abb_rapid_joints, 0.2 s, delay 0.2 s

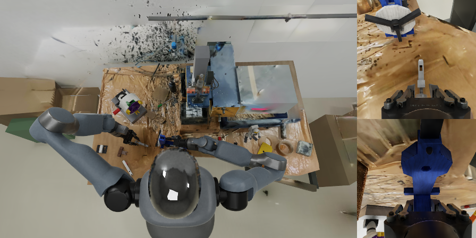R joints -32 43 -45 110 -148 12 13, 311 89 29, 20 85 -49, -97 23 0, 34. L joints 118 47 -32 -104 -41 -20 26, 309 256 22, -14 -41 -90, -94 33 0, 29. Camera -16 -15 1283, 36 1 -93, -1 -100 -1
T_ROB_R: MoveAbsJ [-32.0,42.6,-45.4,110.3,-147.8,12.5,12.7], vmax, fine, tool0;
T_ROB_R: g_MoveTo 33.9;
T_ROB_L: MoveAbsJ [117.9,46.7,-32.0,-103.7,-41.3,-19.8,26.0], vmax, fine, tool0;
T_ROB_L: g_MoveTo 28.9;

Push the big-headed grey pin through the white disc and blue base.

T_ROB_R: g_MoveTo 18.3;
T_ROB_L: MoveAbsJ [119.4,46.6,-32.9,-103.4,-41.0,-19.2,25.4], vmax, fine, tool0;
T_ROB_L: g_MoveTo 30.4;
